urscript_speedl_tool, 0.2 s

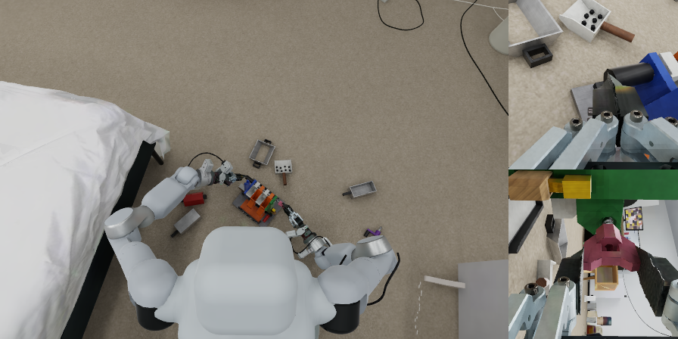R 138 1376 323, -60 1 80, 1 -100 1, 40. L -44 1367 461, 81 54 21, 45 -34 -83, 0. Camera 1495, 0 94 34, 100 0 0

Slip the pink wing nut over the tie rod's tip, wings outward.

speedl(in_tool([0.004, 0.002, 0.016, 0.00, 0.00, 0.00]), a=5) # right
rq_move(186) # right
speedl(in_tool([0.001, -0.001, -0.002, 0.00, 0.00, 0.00]), a=5) # left
rq_move(255) # left
